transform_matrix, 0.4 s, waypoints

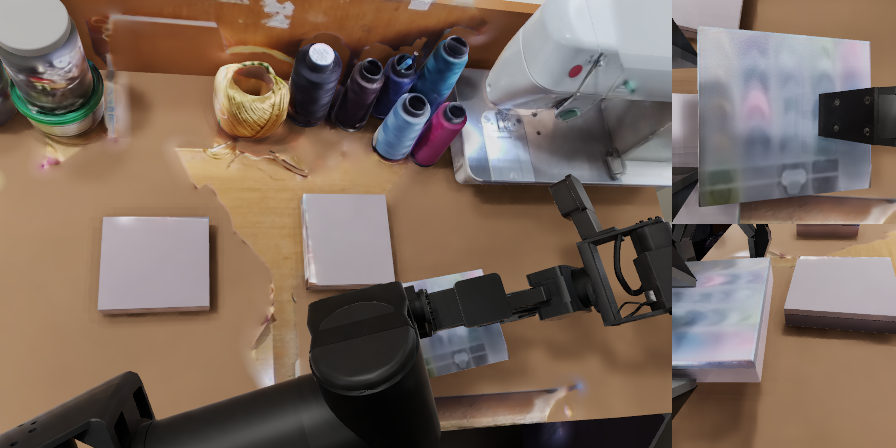R 256 -155 84, -8 64 -77, 9 -76 -64, 67. L 237 -35 58, 5 -35 -93, -99 -14 1, 74. Camera 147 187 735, 33 -23 -92, -8 -97 21
right matrix: 0.993 0.089 -0.084 0.256 0.122 -0.760 0.638 -0.155 -0.007 -0.643 -0.766 0.084; gripper: 0.067
left matrix: 0.138 -0.989 0.045 0.237 -0.924 -0.145 -0.353 -0.035 0.356 0.007 -0.935 0.058; gripper: 0.074

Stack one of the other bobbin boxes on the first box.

right matrix: 0.995 0.069 -0.066 0.285 0.095 -0.741 0.664 -0.047 -0.003 -0.668 -0.744 0.094; gripper: 0.064
left matrix: 0.171 -0.983 0.064 0.275 -0.912 -0.183 -0.368 0.063 0.373 0.004 -0.928 0.068; gripper: 0.073
